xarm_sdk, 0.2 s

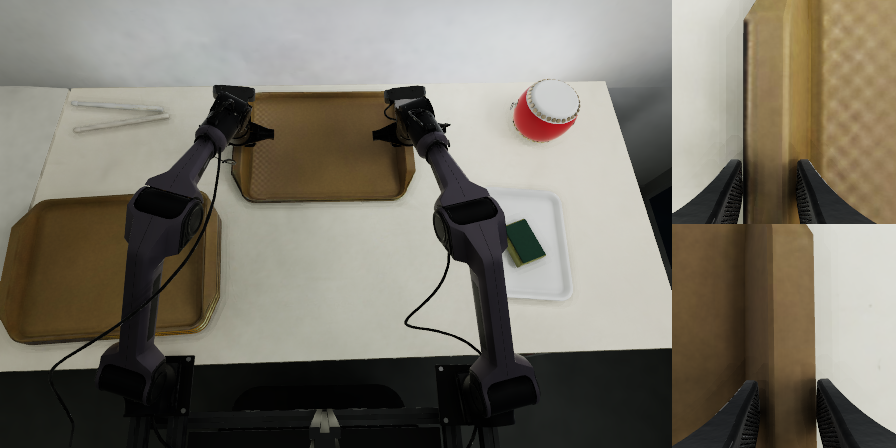R 571 -189 38, 38 -10 -92, 7 -99 14, 30. L 548 215 38, 32 15 -94, 6 -99 -14, 29. Camera -12 -13 942, 36 -1 -93, 3 -100 2
right.set_servo_cartesian([571.5, -188.5, 37.7, 171.5, -21.4, 7.2])
right.set_gripper_position(253)
left.set_servo_cartesian([547.9, 215.0, 38.4, -171.6, -19.0, 0.7])
left.set_gripper_position(250)

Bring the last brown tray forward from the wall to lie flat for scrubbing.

right.set_servo_cartesian([570.3, -188.6, 60.6, 171.5, -21.4, 7.3])
right.set_gripper_position(4)
left.set_servo_cartesian([547.0, 214.9, 61.1, -171.6, -19.1, 0.7])
left.set_gripper_position(5)
